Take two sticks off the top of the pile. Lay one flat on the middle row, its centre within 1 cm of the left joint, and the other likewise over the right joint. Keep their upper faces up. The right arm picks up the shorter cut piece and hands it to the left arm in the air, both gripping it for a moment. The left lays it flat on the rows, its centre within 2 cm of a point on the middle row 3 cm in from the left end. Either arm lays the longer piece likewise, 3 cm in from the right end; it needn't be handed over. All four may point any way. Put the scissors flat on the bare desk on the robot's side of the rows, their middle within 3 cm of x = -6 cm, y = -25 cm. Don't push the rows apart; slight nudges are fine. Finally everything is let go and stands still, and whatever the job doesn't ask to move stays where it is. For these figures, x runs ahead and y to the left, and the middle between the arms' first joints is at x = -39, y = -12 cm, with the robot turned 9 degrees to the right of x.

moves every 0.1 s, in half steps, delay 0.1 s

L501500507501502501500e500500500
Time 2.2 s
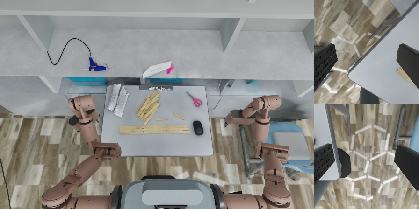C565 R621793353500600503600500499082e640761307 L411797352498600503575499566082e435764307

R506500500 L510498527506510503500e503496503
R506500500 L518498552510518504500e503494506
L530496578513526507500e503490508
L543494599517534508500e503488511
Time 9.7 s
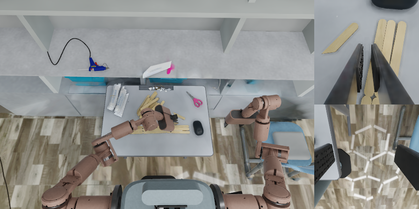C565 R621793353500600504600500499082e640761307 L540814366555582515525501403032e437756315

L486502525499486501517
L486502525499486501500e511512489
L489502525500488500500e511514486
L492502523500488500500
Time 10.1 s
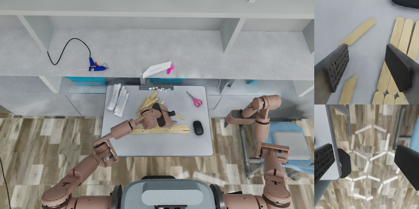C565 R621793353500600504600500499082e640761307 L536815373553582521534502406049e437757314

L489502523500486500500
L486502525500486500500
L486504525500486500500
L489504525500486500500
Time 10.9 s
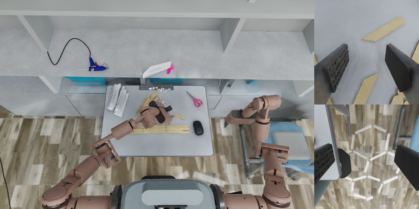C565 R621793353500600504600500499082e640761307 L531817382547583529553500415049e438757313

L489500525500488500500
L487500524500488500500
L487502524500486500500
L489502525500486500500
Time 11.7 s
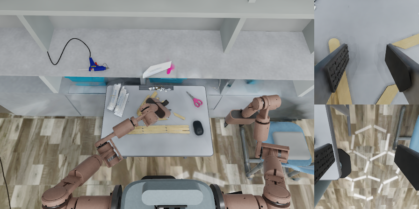C565 R621793353500600504600500499082e640761307 L525817393540583538568500427049e441755314

L489500523500488500500
L492500520501490501500e500486511
L493500518500490500500e500484511
L490500518501492501500
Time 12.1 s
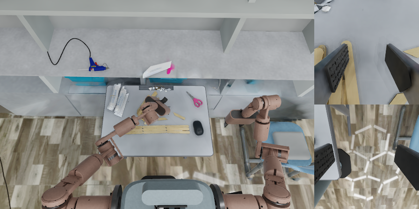C565 R621793353500600504600500499082e640761307 L524817397537583541574500433049e442754315

L493502513500494500500
L494502511500494500500
L493500513500494500500
L496500510500494500500
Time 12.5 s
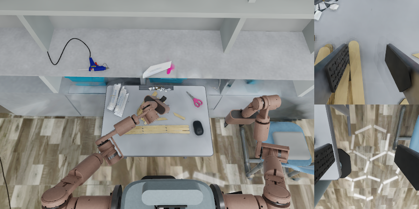C565 R621793353500600504600500499082e640761307 L522818399535583543577500436049e442752316

L496500510
L497500508500496500500
L497500508500494500500
L497500508
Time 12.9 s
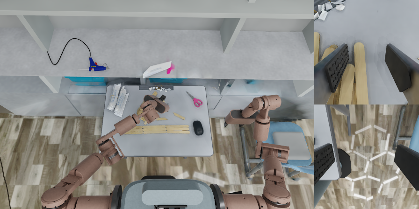C565 R621793353500600504600500499082e640761307 L521818402533583544580500440049e443751316

L497500508500498500500e500488508
L497500506500496500500
L497498506
L499500504499498501500
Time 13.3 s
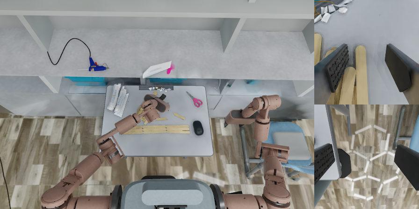C565 R621793353500600504600500499082e640761307 L521818403533583545581500441049e444750317

L497500506
L499500504500498500500
L499500504
L499500504500496500500
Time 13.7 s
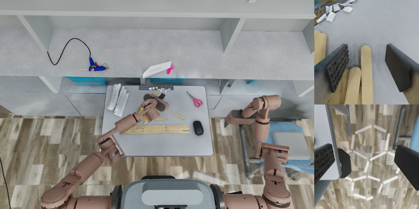C565 R621793353500600504600500499082e640761307 L520818404531584545582500442049e444749317

L499500504
L499500504
L499500504500498500500
L499500504
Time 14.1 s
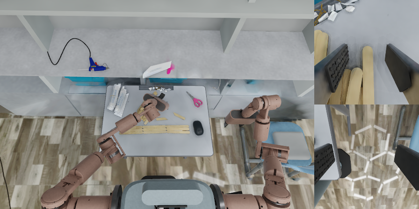C565 R621793353500600504600500499082e640761307 L519818405530584545583500444049e445748317

L499500504500498500500
hold
hold
hold
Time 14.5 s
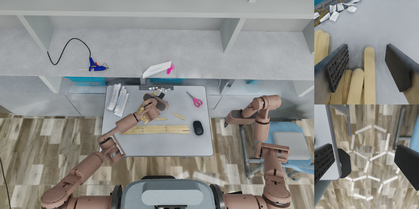C565 R621793353500600504600500499082e640761307 L519818405530584545583500445049e445748317

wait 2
L500500500500498500482
L501504499500498500482
L503504500500500500492
L501504499
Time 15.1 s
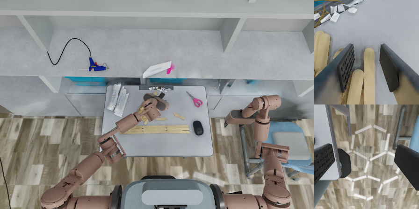C565 R621793353500600504600500499082e640761307 L519818406530584546584500445033e446748317

L501504499
L501506499
L503506500
L503504500
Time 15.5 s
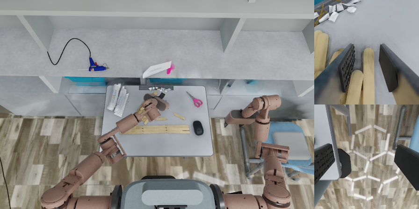C565 R621793353500600504600500499082e640761307 L519819406530584546584500445032e446748317

L503504497
L503504497
L501506499
hold
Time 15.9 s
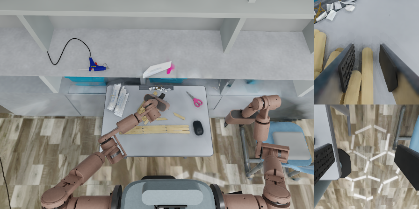C565 R621793353500600504600500499082e640761307 L520820405530584546584500445032e446748317

L500504500
L500504500
L500506500
L500506500
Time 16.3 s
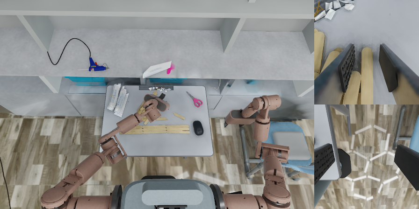C565 R621793353500600504600500499082e640761307 L520821405530584546584500445032e447748317

hold
L500502500
L500504500
L500506500
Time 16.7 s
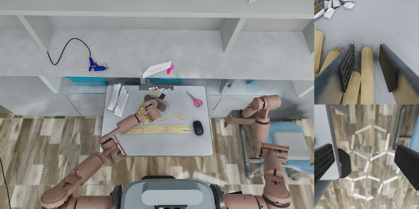C565 R621793353500600504600500499082e640761307 L520821405530584546584500445032e447748317

L501506499
hold
L500504500
L499504501
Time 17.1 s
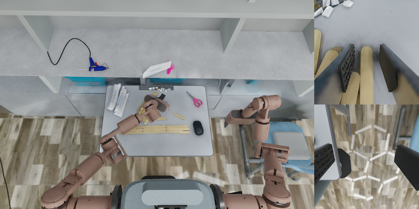C565 R621793353500600504600500499082e640761307 L520822405530584546584500445032e447748316

L500506500
L500500500
L500500500
hold
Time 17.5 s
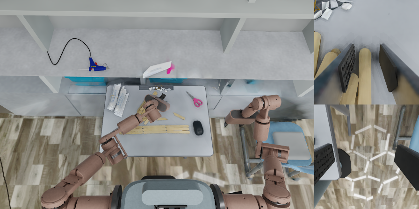C565 R621793353500600504600500499082e640761307 L520822405530584546584500445032e447748316

hold
hold
L500502500
L500502500500500500478
L500502500500500500478
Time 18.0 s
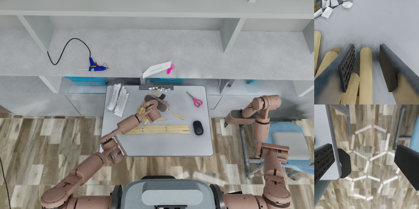C565 R621793353500600504600500499082e640761307 L521822405530584546584500445019e447748316

L500500500500500500490
L500500500500500500495
L500500500500500500495
L500500500500500500495
L500460500500500500504
L500420500
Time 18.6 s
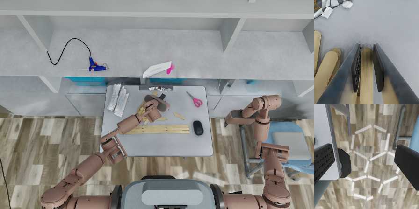C565 R621793353500600504600500499082e640761307 L520820405530584546584500445015e447748317

L500440503
L497482503
hold
hold
